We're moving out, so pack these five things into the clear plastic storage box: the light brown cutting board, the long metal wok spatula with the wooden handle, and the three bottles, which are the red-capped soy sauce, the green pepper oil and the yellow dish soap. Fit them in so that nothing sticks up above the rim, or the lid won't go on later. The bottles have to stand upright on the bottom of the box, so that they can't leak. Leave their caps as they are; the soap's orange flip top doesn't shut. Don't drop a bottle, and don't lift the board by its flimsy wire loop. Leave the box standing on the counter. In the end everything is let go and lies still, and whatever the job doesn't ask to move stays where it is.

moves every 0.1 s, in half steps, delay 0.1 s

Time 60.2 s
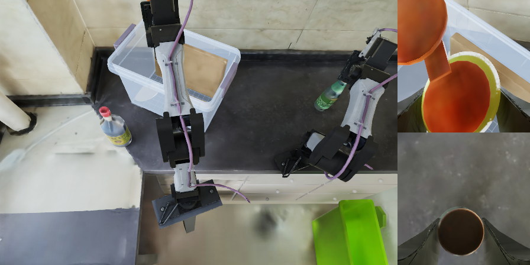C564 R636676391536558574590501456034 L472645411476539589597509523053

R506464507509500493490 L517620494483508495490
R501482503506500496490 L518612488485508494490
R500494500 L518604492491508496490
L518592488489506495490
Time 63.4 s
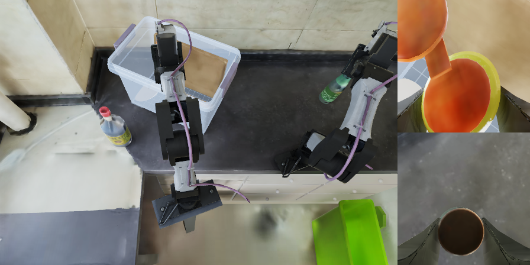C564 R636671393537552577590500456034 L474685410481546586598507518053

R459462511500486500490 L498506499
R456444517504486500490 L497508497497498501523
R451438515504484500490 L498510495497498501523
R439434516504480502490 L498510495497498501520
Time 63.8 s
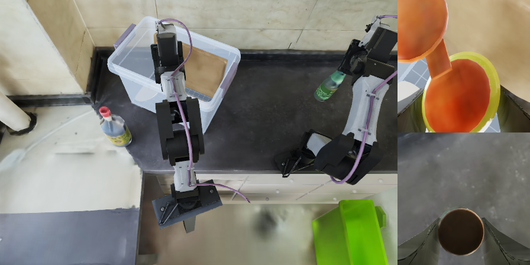C564 R628666394529553580594500466034 L474684411481545587598507518064

R459452516503488503490 L497514492
R460454514501488503490 L497514492
R452456513498486504490 L499514493
R438448514498482504490 L499512493
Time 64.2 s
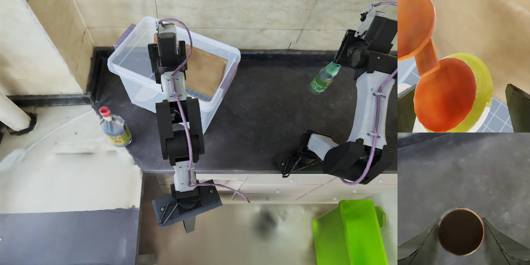C564 R620657396520552583597500477034 L474684411481544588598507518074

R457454515503488503490 L499512493
R458452513503490503490 L501500481
R452454511501488503490 L504486469
R439448512499482502490 L504472463
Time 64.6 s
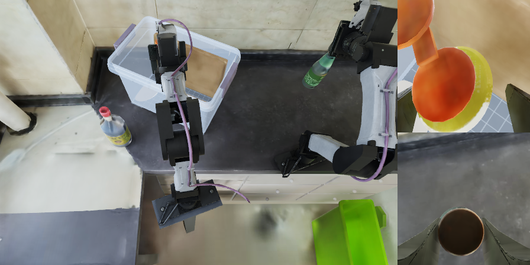C564 R611650398510552585599501488034 L475685410481546586598507518074

R457458511501490503490 L503464476
R459456511501490503490 L502452484508500501500
R453456509499488502490 L503448482506500500500
R440450510500484504490 L503448477
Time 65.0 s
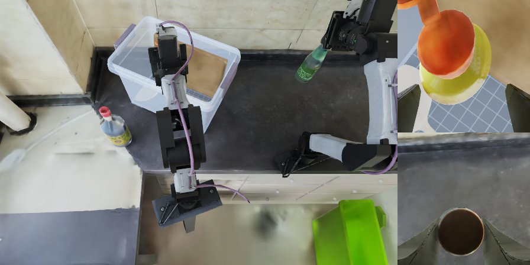C564 R601642399500551586600501500034 L476683404481549585598508518074

R457462511502490505490 L501452487508500501500
R442452509502486505490 L499432493512498503500
R423440510501478503490 L497418490510494502500
R398426513502470505490 L489386485514488503496
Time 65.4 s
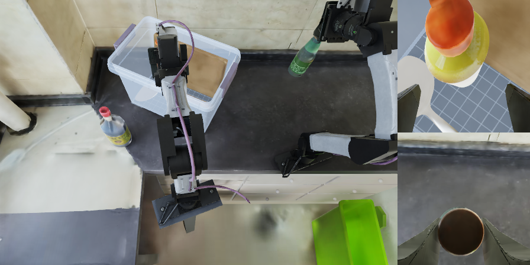C564 R591634400489550586599501512033 L476680400481551584598508518074

R391418512505470509490 L479346489523484507500
R432450509504484506490 L478356500527488507494
R431454506504486506490 L466364484526484506500
R418452506503482503490 L456378460519480506500
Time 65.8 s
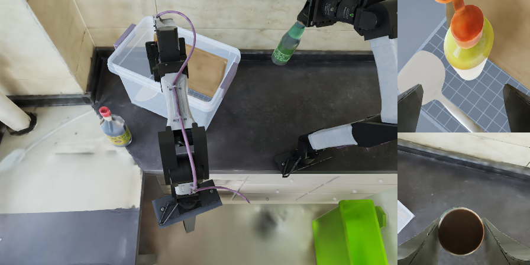C564 R575622401471546584595503531033 L475668396476549584597509523069

R408446508506480507490 L446388448517478505500
R413452508505482509490 L438384445524476505500
R425464504503486508490 L440394441522476505500
R450476506502492505490 L455414458518482503500
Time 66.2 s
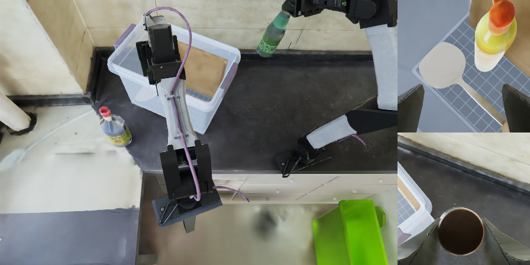C564 R560613401458542581589504544033 L469659387467547582594509532068

R446482506502492505490 L455428456516482504494
R438484505503490503490 L450438447516482504494
R421480504502486505490 L445440433516478504500
R437488507500490504490 L457450446514484503500
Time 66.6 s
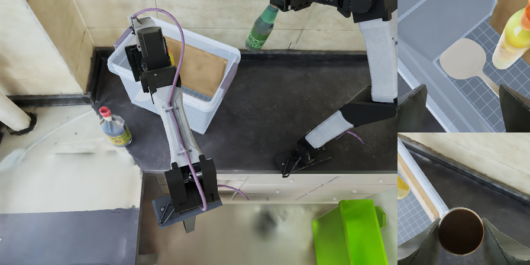C564 R550609401450538578585505552033 L462653379459544580590509542063

R439498508498492504490 L462476444506484500500
R434504503499490502490 L459500440503484499500
R421502503501488503490 L453508429501480498500
R438504505498492504490 L467496448504486500500
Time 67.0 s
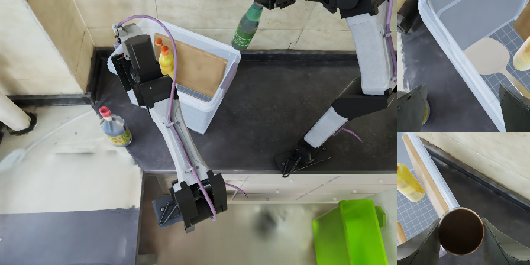C564 R539608401443537573580505560033 L455650369450542575585508552063

R439514506497492501490 L471500449504488502500
R438520505496492498490 L468514446503486499500
R424524501496488498490 L461526437501484498500
R436522502498492499490 L471514454502488501500
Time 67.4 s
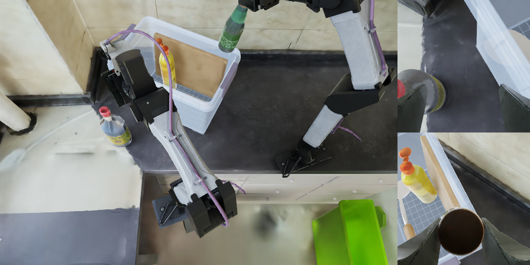C564 R529610401438538569576505565033 L449654359442543569579507561063

R438532505496492498490 L473516459501490503500
R436540504495490496490 L469524455501488503500
R425562504491488490490 L462534446499484502500
R438566505490490487490 L474520463501490503500
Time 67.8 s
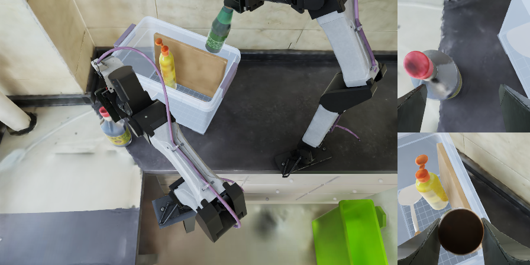C564 R520611401434536566572505569033 L444660350436545562572507569063

R435574506490490487490 L479514472501494503500
R440568504492488488490 L479510477503494503500
R441562502493488491490 L478514474501494503500
R445562502494490489490 L480510479501496503500
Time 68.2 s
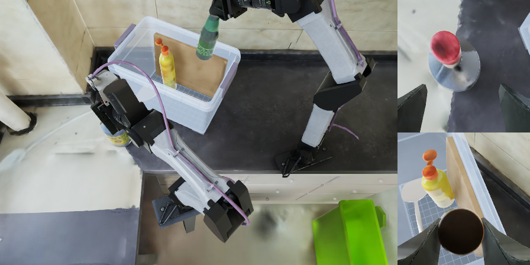C564 R511619402433541562569504573033 L440666344433547557567507574063

R460554499493492491490 L486500488
R466550499493492491490 L491490496502502505500
R472544499494494493490 L495484502504502506500
R470542501494494493490 L495484502504502506500
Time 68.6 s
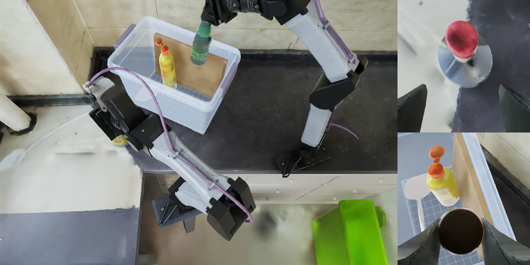C564 R505624402431543559566503575033 L439669342432548555566507575063

R472544499495494491490 L495484502504502506500
R473544498495494491490 L497486503504502506500
R473540498494494493490 L497488501
R473540498494494493490 L498492499
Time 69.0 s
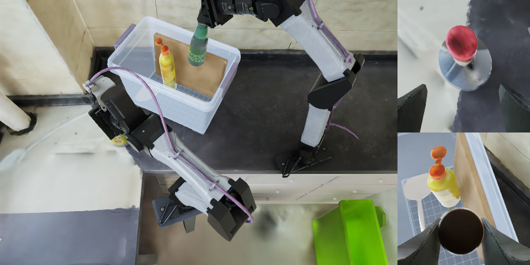C564 R503626403431544557565503576033 L438667342431546556566508575063

R473542498494494493490
R477536497494494493490
R484532496494496493490
R486530497496496494490
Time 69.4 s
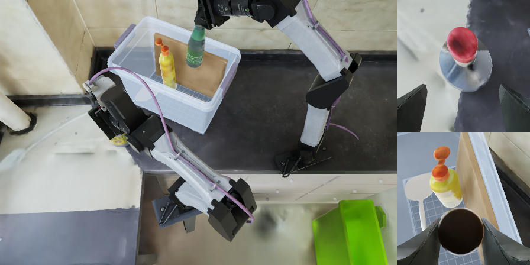C564 R501628403430545556564503577033 L438667342431546556566508575063

R489526495496498494490
R490524494496498494490
R491524494495498496490
R493522497495498496490
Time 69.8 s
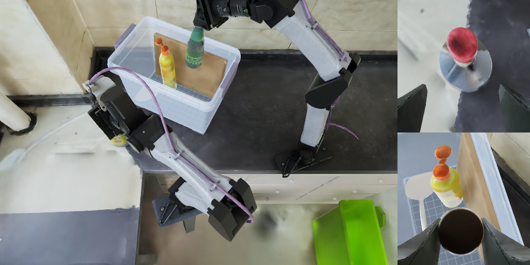C564 R500629403430545556563503577033 L438667342431546556566508575063

R496520500
R497510501
R500504500
hold
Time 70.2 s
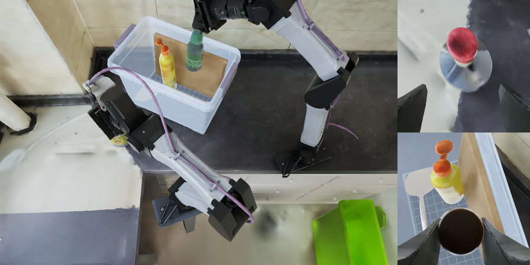C564 R499631403431547554563503578033 L438667342431546556566508575063

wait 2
R484526502499498497490 L486512514
R468550504499494497490 L472526525
R473546502500494496490 L479534520
R474554496498492495490 L483552515492500493500
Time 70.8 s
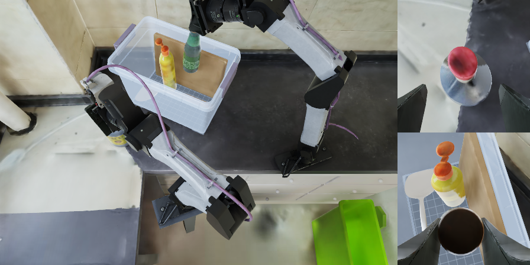C564 R496636404430548553562503578033 L435666345430542558566508575063

R469554496502492496490 L480546518494500493500
R464556498502490496490 L476546523496500494500
R472560495502490496490 L479552520494500493500
R474564496503492497490 L480550518494500493500
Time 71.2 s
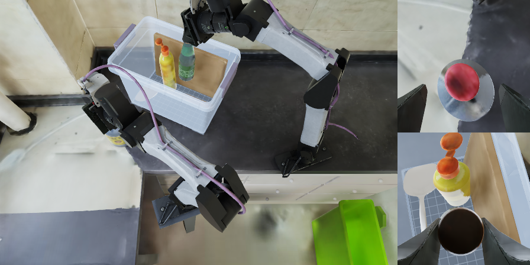C564 R491647404430550550560503580033 L431671348430542557566508575063

R484568496503494499490 L489540511494500493500
R497566492 L496532505496500494500
R506560491 L500524500
R507548492 L503520499
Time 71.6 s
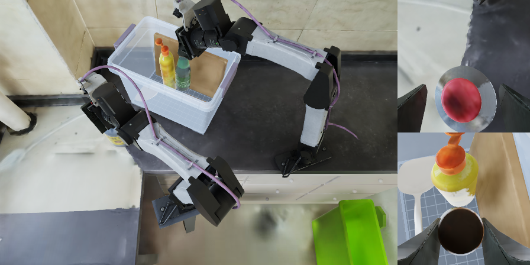C564 R487664405430553548558502582033 L429674350430543557566508575063

R508538490505498504490 L503522499495500496500
R509528489506498507490 L503520499495500496500
R506520490508498507490 L503518499
R506518490508498507490 L502512501
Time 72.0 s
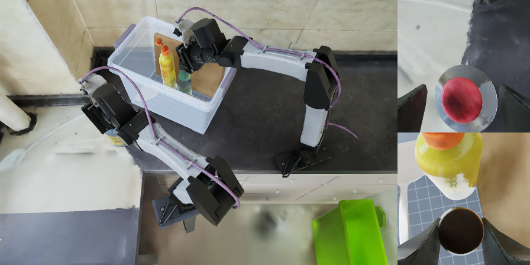C564 R487680405431554548558502582033 L429675350430544557566508575063

R508498490507498505490 L502506501499500497460
R511496489 L500502500498500499460
R511496489 L500500500500500500460
R511496489 L499502497498500499470
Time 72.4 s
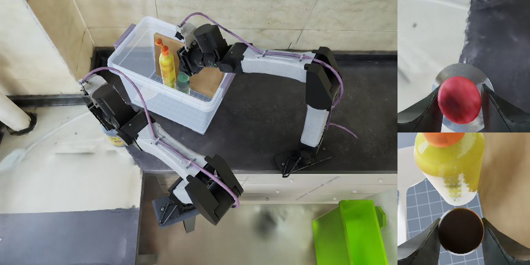C564 R487681405428550549558502582033 L429676350431545557567507574031

R511496489 L499502497498500499471
R507496492 L501502498497500501471
R506496496
R503496497
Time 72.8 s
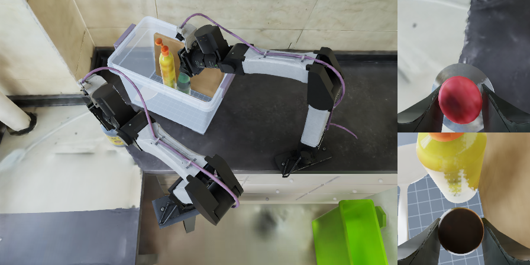C564 R487681404428550549557502582033 L429676350431545557567507574030

R503496497
R503496499
R500496500
R499496502
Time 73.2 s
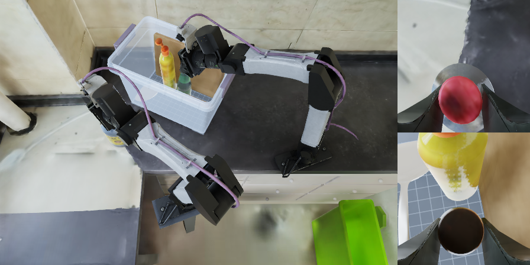C564 R488681403429551548557502582033 L429676350431545557567507574030

R499496502 L499480497
R499496502 L497462497
R499496502 L496450498501500503490
R499496502 L492440503504500506490
R499496502 L490434509507500509490
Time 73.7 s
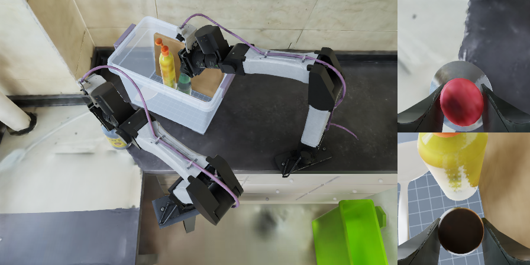C564 R488681403429551548557501582033 L431675349433550555567507574029

R499496502 L487426512511500511490
R499496502 L486422514512500513490
R499496502 L485416516514500514490
R499496502 L484410517516500515490
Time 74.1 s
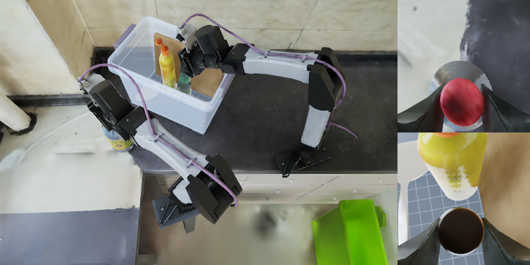C564 R488681403429551548557501582033 L431675348435554554567508573029

L482406517517500516490
R499496502 L482402518521500517490
R499496502 L483402521522500520490
R499496502 L480404522522500520490
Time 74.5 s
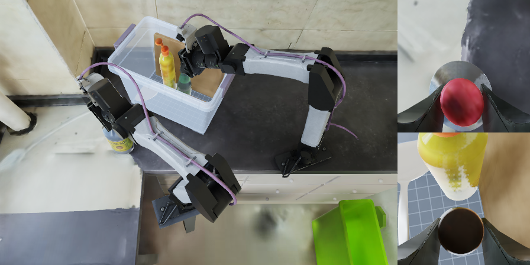C564 R488681403429551548557501582033 L432675348436556552568509573029

L480404522522500520490
L482404523522500520490
R499496502 L483404521522498520490
L483404521522498520490
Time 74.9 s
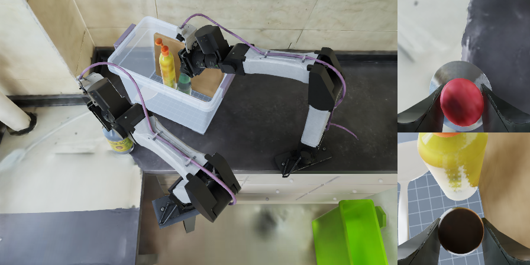C564 R488681403429551548557501582033 L431674348436556552568509573029

L484412517523498518490
L488430513518498514490
L497452507514500508490
L503472503509500504490
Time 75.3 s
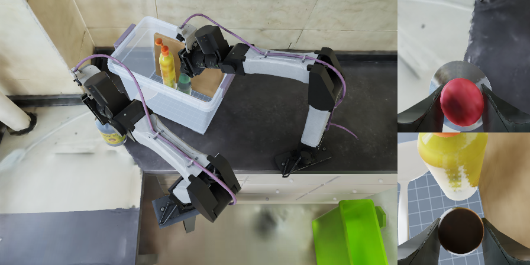C564 R488681403429551548557501582033 L429666350432548555566509574029

L504486502
L503492503
L501494503
L499496502
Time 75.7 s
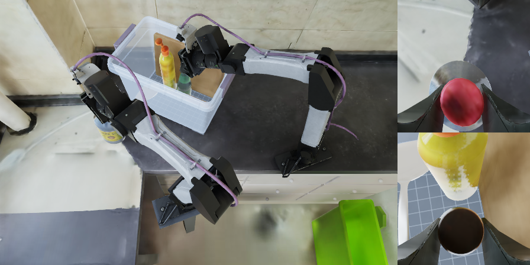C564 R488681403429551548557501582033 L429664350431546556566508575029

hold
hold
hold
hold
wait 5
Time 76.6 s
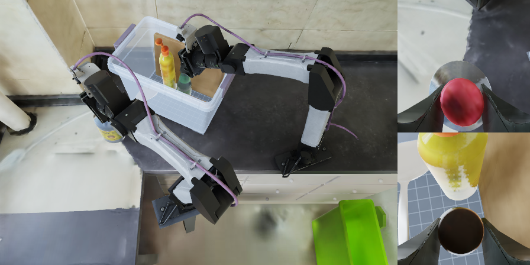C564 R488681403429551548557501582033 L429664350431545556566507575029

R498498499499500502524 L514474502500506500490
R498498499499500502524 L528446501499510497490
R500498500499500502521 L525450502500510500490
R503526497496500494500 L526442504501512503490
R504554495492500488500 L535444504500514500490
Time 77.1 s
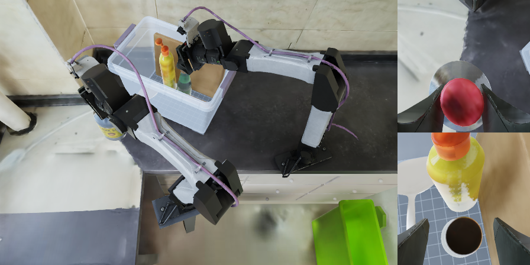C564 R487673404426545550557502582056 L431656349432545558568506573029

R504558495492500488500 L544440503497518497490
R505556498492500488500 L532456506498514499490
R515544491492500488500 L532452506500516500490
R524524484494500489500 L537454504496516498490
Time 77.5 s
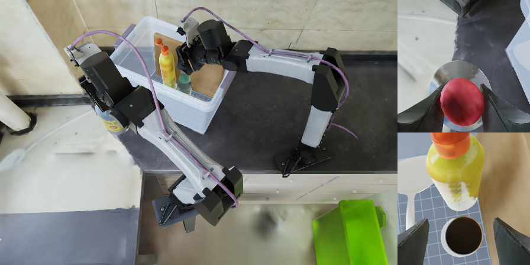C564 R487675404427547549557502582056 L437644349436544563572505569029

R528496479496500494500 L544448503494518498490
R524482484 L530464512496516498490
R524462484 L527466513498516499490
R526448483 L530472512493518495490
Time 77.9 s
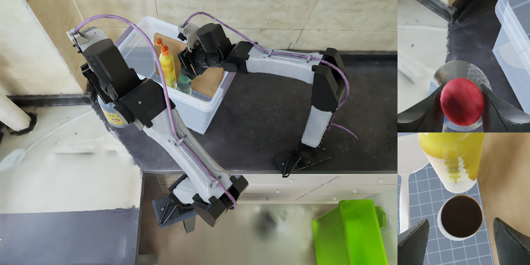C564 R490679402430553548557501582056 L444631347439541568576505565029

R530442480 L539466511491520494490
R521450485 L526476515494518498490
R536434491502504505500 L536456517497522501490
R552418495501508503500 L550444514496526500490
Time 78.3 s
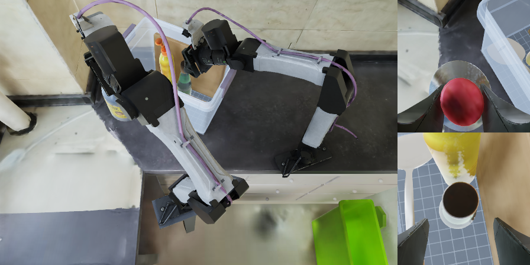C564 R494674399430553547557501582056 L450621346444540573581505559029

R575388500502514505500 L563434519499532502490
R588358512506520511500 L566428529505534504490
R592364518509522515500 L556454538502532501490
R586386517509522515500 L546484547497528497490
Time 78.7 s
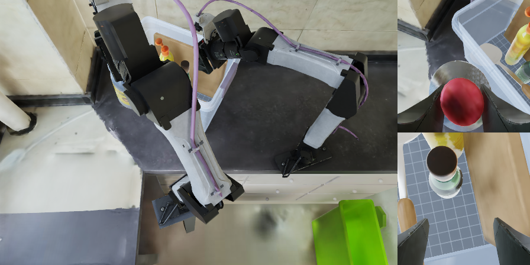C564 R506665398435559549561501580056 L461605346454533582588507547029

R584416512505520509500 L534502555494526493490
R556442510504514506500 L518520546489516491490
R558442511503514508500 L523522555490518492490
R570440509504516506500 L538522565491524490490
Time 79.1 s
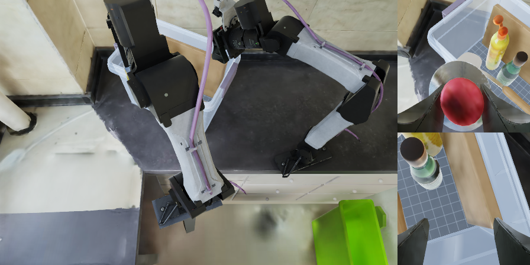C564 R518657399439559554567501575056 L469600349465530589594506535029

R585434509503518508500 L549518576493528491490
R558434506506514511500 L530522564491518490490
R559436504507512509500 L529532566489518491490
R568446504504514506500 L538536571488520493490
